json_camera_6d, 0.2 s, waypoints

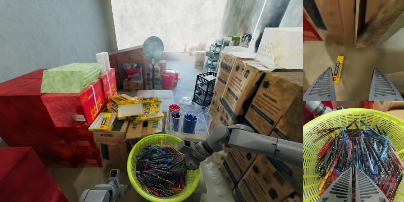R 118 370 668, -55 67 49, 15 -50 85, 7. L -194 539 770, 1 49 87, 100 -1 -1, 119. Base. Camera 670, -1 -86 -51
{"right": {"position": [0.118, 0.370, 0.668], "rotation": [-0.823, -0.539, -0.178, 0.146, -0.505, 0.851], "gripper": 0.007}, "left": {"position": [-0.194, 0.539, 0.770], "rotation": [-0.003, -0.871, 0.491, 1.000, -0.007, -0.006], "gripper": 0.119}, "base": [0.000, 0.000, 0.000]}

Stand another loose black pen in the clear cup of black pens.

{"right": {"position": [0.117, 0.361, 0.658], "rotation": [-0.826, -0.537, -0.174, 0.144, -0.498, 0.855], "gripper": 0.003}, "left": {"position": [-0.194, 0.539, 0.770], "rotation": [-0.003, -0.871, 0.491, 1.000, -0.007, -0.006], "gripper": 0.119}, "base": [0.000, 0.000, 0.001]}
